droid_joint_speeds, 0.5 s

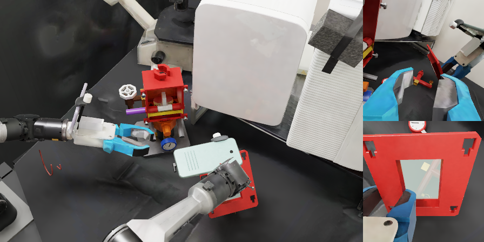R joints -9 81 -63 24 62 68, 323 -244 108, 35 26 -90, 72 -69 8, 38. L joints -12 78 -34 65 -50 66, 329 -37 190, 50 -86 -9, -79 -50 37, 40. Camera -191 -482 1119, 53 34 -78, 54 -84 0

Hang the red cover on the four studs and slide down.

[0.26, -0.26, 0.41, 0.34, -0.48, 0.29, 1.00, 0.00, 0.00, 0.00, 0.00, 0.00, 0.00, 0.71]
